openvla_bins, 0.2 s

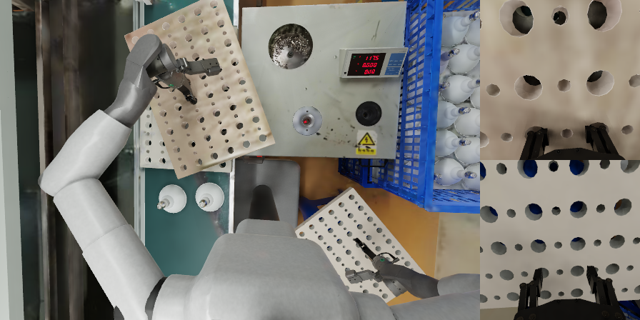R 558 395 940, 10 -6 99, -64 -77 2, 59. L -175 -245 739, 10 -5 99, 36 93 1, 42. Camera 818, -10 6 -99

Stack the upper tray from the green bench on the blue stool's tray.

128 128 128 128 128 128 212 171 129 122 131 128 143 0
